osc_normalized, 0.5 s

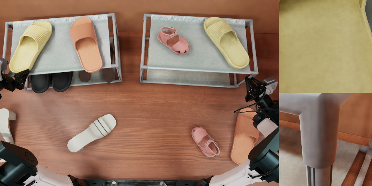R 464 -472 126, 92 37 -13, 37 -93 -1, 12. L 469 498 222, 83 -31 -46, -36 -93 -3, 93. Camera 152 6 969, 28 0 -96, 1 -100 0

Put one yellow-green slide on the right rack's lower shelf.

[0.000, 0.000, 0.000, 0.000, 0.000, 0.000, 1.00, 0.108, -0.051, -0.010, 0.001, 0.000, 0.001, -0.99]
